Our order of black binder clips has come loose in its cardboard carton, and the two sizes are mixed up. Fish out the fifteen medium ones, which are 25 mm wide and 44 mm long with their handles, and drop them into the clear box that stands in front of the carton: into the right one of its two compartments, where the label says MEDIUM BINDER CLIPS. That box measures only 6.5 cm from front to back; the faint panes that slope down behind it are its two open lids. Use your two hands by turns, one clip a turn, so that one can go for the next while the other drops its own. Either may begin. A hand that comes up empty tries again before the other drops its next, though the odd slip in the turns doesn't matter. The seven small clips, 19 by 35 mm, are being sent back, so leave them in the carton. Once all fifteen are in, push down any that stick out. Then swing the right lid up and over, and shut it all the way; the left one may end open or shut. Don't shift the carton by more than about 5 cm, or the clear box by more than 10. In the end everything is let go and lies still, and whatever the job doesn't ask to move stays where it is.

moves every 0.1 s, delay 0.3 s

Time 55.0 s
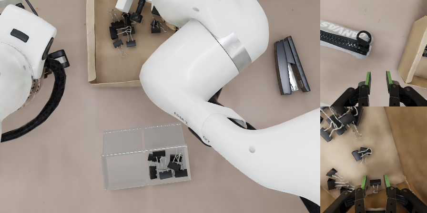C588 R519700297511599505533492594035e573583204 L451671271494598516594500534036e395564165

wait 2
R500501500500500500465
R500501500500500500465
R501500500500500500468
R501499500500500500476
R500487499500500500476
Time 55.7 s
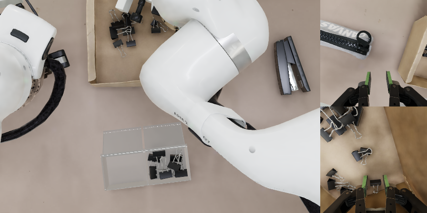C588 R519700297511599505533491594032e573583204 L451671271494598516594500534036e395564165

R498475498500500500476
R496459497
R495453496
R494461492499504502490
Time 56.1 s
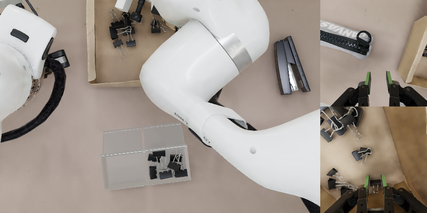C588 R519697297511599506533491594024e574582204 L451671271494598516594500534036e395564165

R493471488499508503490
R489482478500519507490
R485485469500529510490
R484486465502531511490
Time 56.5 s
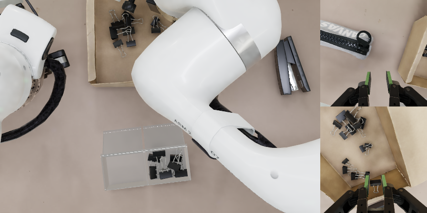C588 R517682296510599505536491593024e576578199 L451671271494598516594500534036e395564165

R485486467503530510490
R488491477503521507490
R494494486502511504490
R499497496501505502490
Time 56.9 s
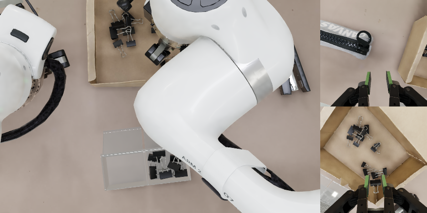C588 R511676286500600505568497573024e580573191 L451671271494598516594500534036e395564165

R500498498
R500498498
R499498499
R499498499
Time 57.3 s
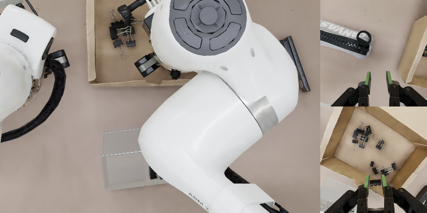C588 R508673280494599509582500557024e583570186 L451671271494598516594500534036e395564165

R499498499
R500498499
hold
hold
hold
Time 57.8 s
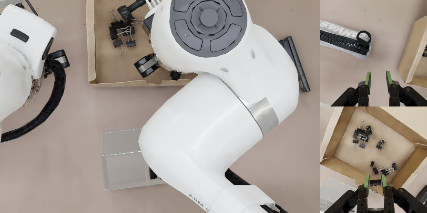C588 R508673280494599509582500557024e583570185 L451671271494598516594500534036e395564165

hold
hold
R500500490499503500490 L500501503498494500486
R499500480499506500490 L500502505496489500486
R499501457500512499490 L510505513492478501488
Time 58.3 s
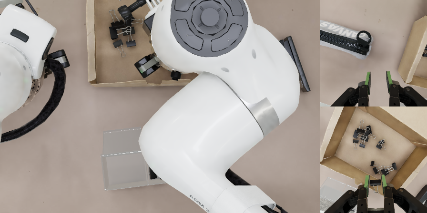C588 R508673279494599509582500557024e583569185 L451671271494598516594500534036e396564166

R500503441500518499490 L521506518489469501500
R500512431500520499490 L544507522486466500500
R501520432500521499490 L561506522486465498500
R500525442500519499490 L571506519488468496500
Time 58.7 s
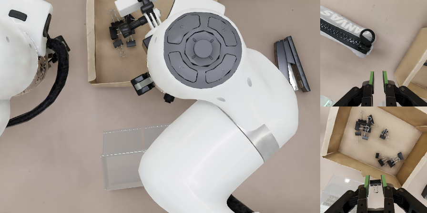C588 R507673267495600507589501545024e586567180 L453673273492599507583503556022e402566172

R499522449500516500490 L572509517490471496500
R500512472500509501490 L571512509493482497500
R500506487500504500490 L571515503496492498500
L568516498499497500500
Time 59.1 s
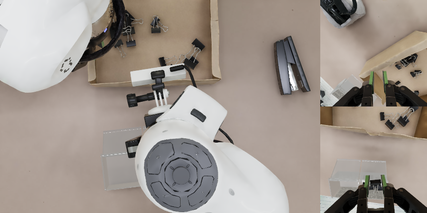C588 R507681240499600507598500518024e591564169 L479677281498599486547514587022e421575192

L560515498
L537510500
L519506501
L503500501
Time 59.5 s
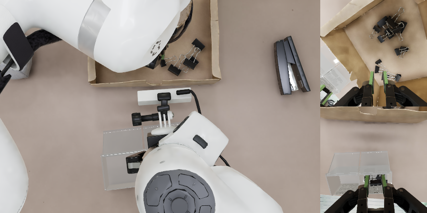C588 R507683234499600506599500512024e593564167 L504683282502598482536516592022e433586201

hold
hold
hold
hold
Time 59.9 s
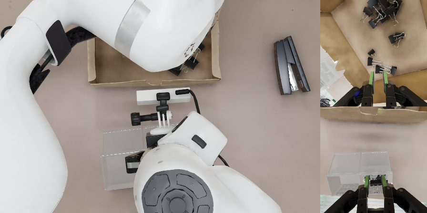C588 R506683234499600507599500512024e592564167 L515687282502598482536516592022e439592204

hold
hold
hold
hold
R500500500500500500514
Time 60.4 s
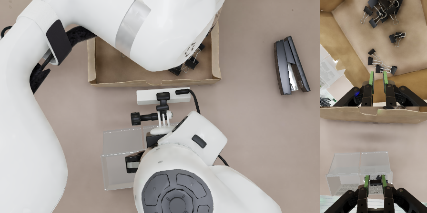C588 R506683235500600507599500512024e592564167 L515686281502598481536517592022e439592204

R500499500500500500512
R502499500501500500512
R504499500
R521490500501504501500 L500507499
R535481500502506501500 L500513498
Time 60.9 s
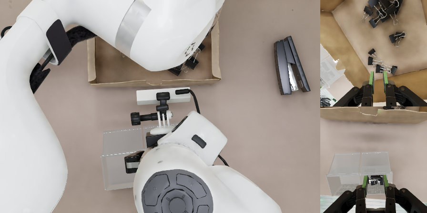C588 R506683235500600507599500512033e593564167 L515686281502598481536517592022e439592204

R553472509503508501500 L500519497
R557471517504509500500 L500519497
R561481542504511500500 L500516497
R559491557503510500500 L501515497
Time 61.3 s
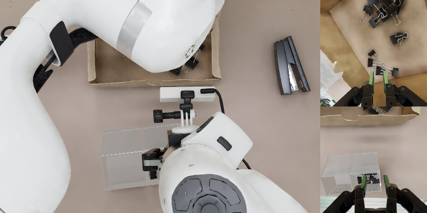C588 R516678236499600509600500505036e599563161 L515690281501598481536518592022e440593205

R555500566503509500500 L501512497
R549501565503508500500 L501510498
R530500543502505499500 L501505499
R517500526501503500500 L501503500
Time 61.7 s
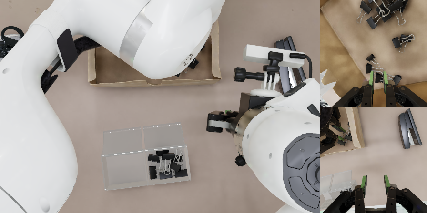C588 R542671254501599515599500489036e607563155 L515696280501598481536517592022e440594205

R503499508
R502499502
hold
hold
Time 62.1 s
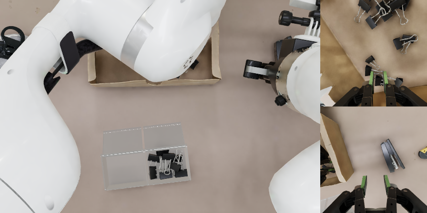C588 R554671270503598517598500482036e604563161 L515698279501598481536517592022e441594205

hold
hold
hold
hold
